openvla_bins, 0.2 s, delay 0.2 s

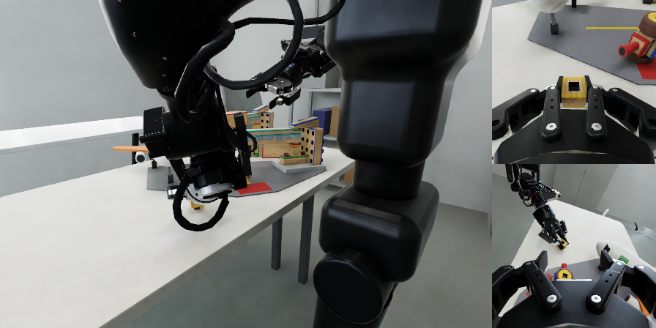R 34 -174 745, -65 59 -48, -76 -47 45, 78. L -118 72 649, -29 24 93, 94 -9 31, 32. Camera 296, 0 -96 -29

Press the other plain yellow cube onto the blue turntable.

128 128 128 128 128 128 230 128 128 128 128 128 128 0
